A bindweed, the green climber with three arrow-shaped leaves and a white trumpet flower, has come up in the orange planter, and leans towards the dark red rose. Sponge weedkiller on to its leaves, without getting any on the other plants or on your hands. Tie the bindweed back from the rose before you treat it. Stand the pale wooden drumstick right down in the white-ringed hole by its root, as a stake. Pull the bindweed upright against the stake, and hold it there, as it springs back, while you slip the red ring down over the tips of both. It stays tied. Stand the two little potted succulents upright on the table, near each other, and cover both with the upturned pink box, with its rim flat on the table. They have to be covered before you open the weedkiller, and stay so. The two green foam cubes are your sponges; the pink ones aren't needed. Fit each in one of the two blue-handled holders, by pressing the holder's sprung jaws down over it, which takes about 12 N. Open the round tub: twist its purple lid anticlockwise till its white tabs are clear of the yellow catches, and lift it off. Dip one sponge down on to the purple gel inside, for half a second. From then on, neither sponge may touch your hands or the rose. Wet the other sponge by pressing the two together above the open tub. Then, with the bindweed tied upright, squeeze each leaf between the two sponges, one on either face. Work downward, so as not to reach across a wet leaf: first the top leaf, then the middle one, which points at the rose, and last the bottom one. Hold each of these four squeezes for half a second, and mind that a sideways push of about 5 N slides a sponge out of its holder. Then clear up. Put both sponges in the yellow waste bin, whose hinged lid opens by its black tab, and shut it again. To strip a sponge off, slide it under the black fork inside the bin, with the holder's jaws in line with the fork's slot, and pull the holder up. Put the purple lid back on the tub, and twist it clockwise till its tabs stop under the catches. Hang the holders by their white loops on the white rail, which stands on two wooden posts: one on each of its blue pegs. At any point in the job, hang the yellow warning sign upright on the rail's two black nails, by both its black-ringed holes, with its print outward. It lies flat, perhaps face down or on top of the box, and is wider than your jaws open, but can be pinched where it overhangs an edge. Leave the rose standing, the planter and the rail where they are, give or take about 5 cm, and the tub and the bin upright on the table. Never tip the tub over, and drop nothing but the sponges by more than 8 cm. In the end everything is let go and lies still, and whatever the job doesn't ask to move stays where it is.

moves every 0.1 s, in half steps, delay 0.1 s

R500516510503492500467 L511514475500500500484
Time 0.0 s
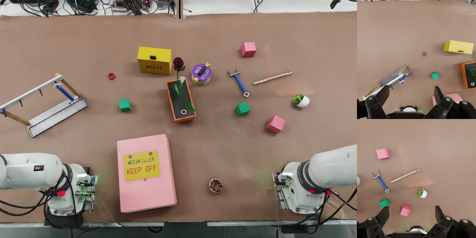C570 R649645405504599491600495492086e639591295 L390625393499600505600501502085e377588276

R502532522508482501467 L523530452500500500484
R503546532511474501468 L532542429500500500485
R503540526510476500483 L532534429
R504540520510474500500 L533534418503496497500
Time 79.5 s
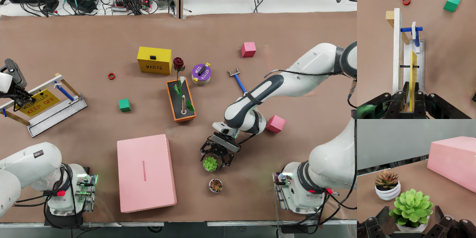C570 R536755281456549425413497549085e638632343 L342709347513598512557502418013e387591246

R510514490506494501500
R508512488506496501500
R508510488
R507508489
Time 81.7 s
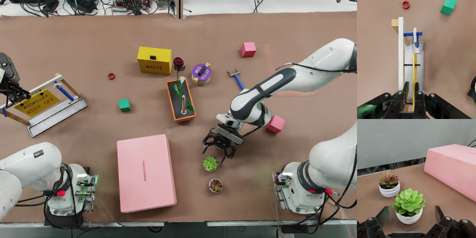C570 R537747289453548426413492549085e645626339 L342700347514598510555500416013e388592244

R466450471534482475500 L525466480502532493500
R458460468539484475500 L535476479501536492500
R449464470542488476500 L543480480501538492500
R462476485533492480500 L533482483501530494500
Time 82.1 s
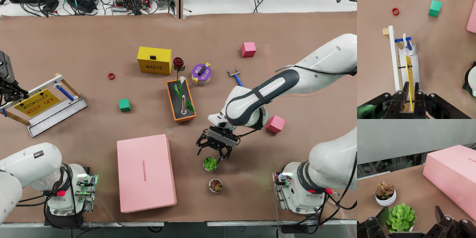C570 R530738284462560430410492542085e638615330 L345695345519598506543497410013e388593241

R457476486533494483500e430424402 L538486484501530494500
R449474488533496486500 L544490481501532494500
R435466484535496486500 L553492479501536492500
R446470488529496489500 L544492481502528493500
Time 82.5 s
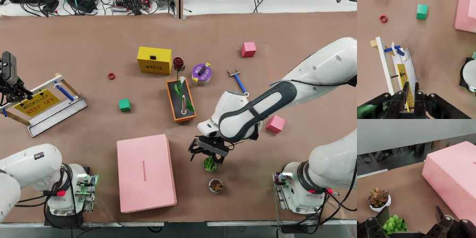C570 R523735279469571437407492537085e628606321 L350695344522598501530494405013e387593240

R443472485532494489500 L552498481502530493500
R441472482536494491500 L559502480501532492500
R431470476541494490500 L569506477501536492500
R444474486534496490500 L559506480502528493500
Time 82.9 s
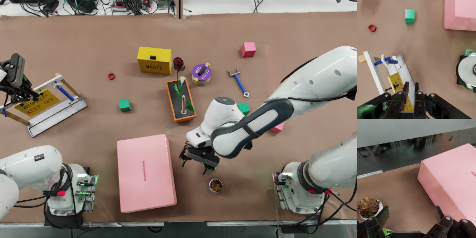C570 R514731273474579445406491532085e619601311 L357695342524597496517492402013e385593239

R440472484535498492500 L567514478501528492500
R438470484536498493500 L576520476501530492500
R428468479539496494500 L589526473500534490500
R440468484532498497500 L576522479501528492500
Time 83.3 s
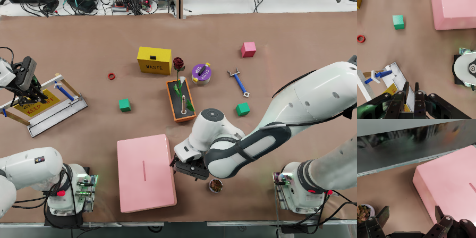C570 R506729267478587456404490528085e611598300 L365697340524597490503489401013e383593239

R436464475532498497460 L582524479501528489487
R434464474533498499460 L587528480501530489487
R428464469537500498460 L599534478500532487487
R441466476529500497460 L581530482498526488500
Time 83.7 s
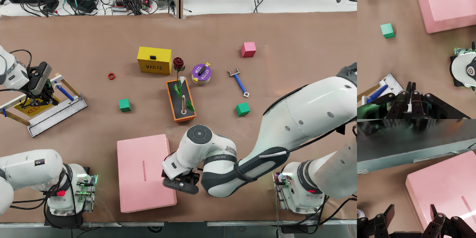C570 R496728261480593469404487523062e605598292 L375701338524596484489486402001e382593238

R442466470529500497460 L580534483498526488500
R440468472532500497460 L582538487498528488500
R432470468534500498471 L594546488497530487500
R442474470526502497486 L579542492497524490500
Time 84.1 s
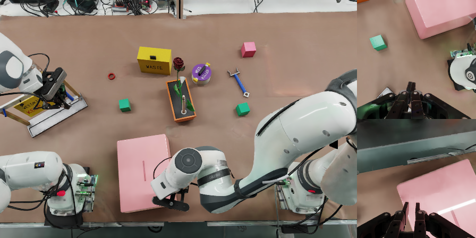C570 R489725254480597483403484519008e599600286 L386704335523595479475485404000e380593239

R440480462524502498500 L580544491497524490500
R435486463527502498500 L583546491497526490500
R428492461530502499500 L594550488495528488500
R439492467524502498500 L578542490495524491500
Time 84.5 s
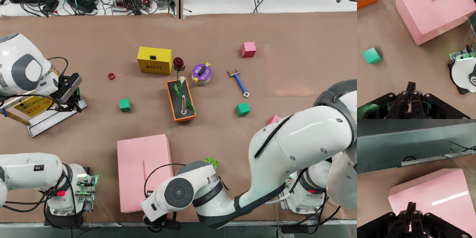C570 R482723247480598497403481515000e594602280 L397709333521594474464483408000e379591243

R439496464524504498500 L579544489494524489500
R439496467528504500500 L582544489494524489500
R437496464533506502500 L593546490493528488500
R445494471525506502500 L579538495494522489500
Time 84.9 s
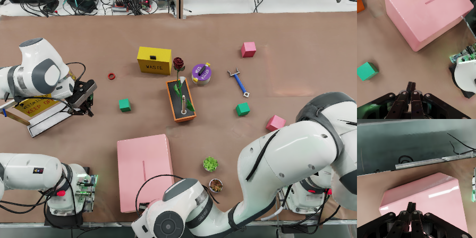C570 R476724240480597510403479511000e587606275 L407714330517594469452481414000e378589249

R449498470525506502500 L583538497492522491500
R453500474529508504500 L587540496492524491500
R451504473534508503500 L599544494491528489500
R460500476527508504500 L583538494491522489500
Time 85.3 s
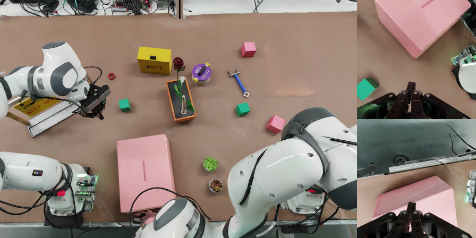C570 R471726233478595523403476508000e581611268 L417719329513593465442478421000e379588258

R467506476527510504500 L586540494490522490500
R473510483529512507500 L587542493490524490500
R476512486533514509500 L596544491490528490500
R480506488526512507500 L582538492491522492500
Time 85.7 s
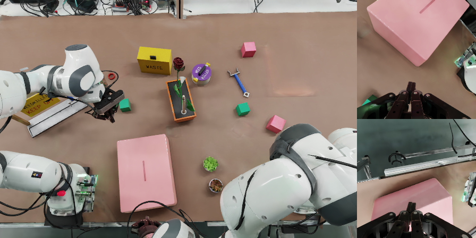C570 R469730228477591535404473506000e576617261 L428724327509591460433476430000e382588268

R494514492528512508500 L582540492491524492500
R504520499529514510500 L582542492489526493500
R514524507530516511500 L583542491491528495500
R511518507525516511500 L570538494492526496500
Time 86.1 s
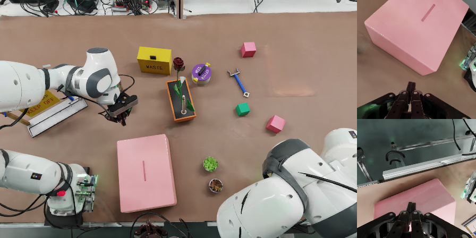C570 R471736225476585548405469506000e574622254 L439728325505590456425475439000e386589278

R501502507516512507500 L564536496492522496500
R489486512509508505500 L556532498493520498500
R481474515507508505500 L548526499494516499500
R481470518505508503500 L543524498494514499500
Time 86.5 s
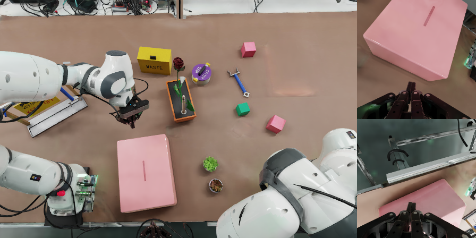C570 R473740224475581554406467506000e573625250 L448732323500588453418473450000e389591288

R484472516505506503500 L536520496494510499500
R487474513505506503500 L529516497494508499500
R489476512505506503500 L525514495496508501500
R489476512505506503500 L523512497496506501500
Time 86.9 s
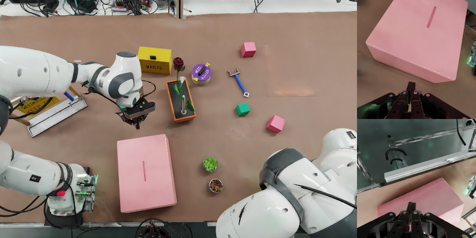C570 R473740224475580554406466507000e573625250 L453734323497588452415473455000e392593293

R489476512505506503500 L523512494496506501500
R489476512505506503500 L521512493496506501500
R489476512505506503500 L513510494496504501500
R491480508504504502500 L509508495
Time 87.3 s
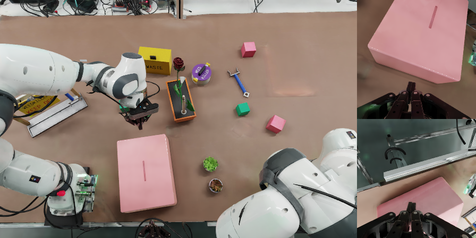C570 R472739225475580555406466507000e573625250 L456735323495588452413473458000e393595296

R494486505 L505506496
R497494503 L503504497
L503502497
hold
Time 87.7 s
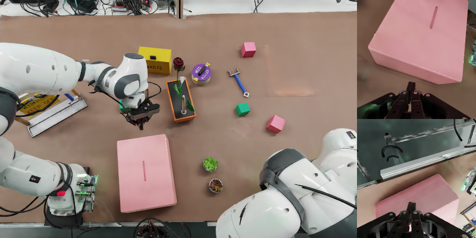C570 R471737226475579556407465508000e573625250 L456736323495587451413472459000e394595297

hold
hold
hold
hold
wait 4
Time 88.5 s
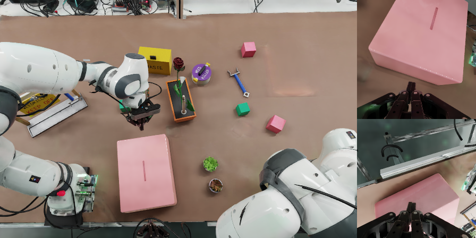C570 R471737226475579556407465508000e573625250 L457736322495587451413472459000e394596297

hold
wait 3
R500506510 L501506489
R500510518 L502512480
R499514524 L502516477
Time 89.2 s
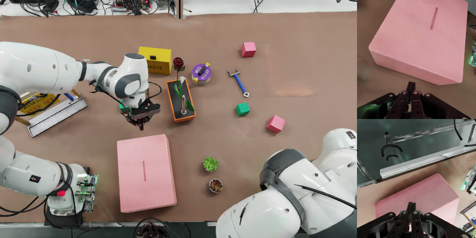C570 R471737227475579557407465508000e573625250 L457736322495587451413472460000e394596298

R501514520 L501514479
R501514517 L499516480
R503512516 L500516482
R501512517 L499518480
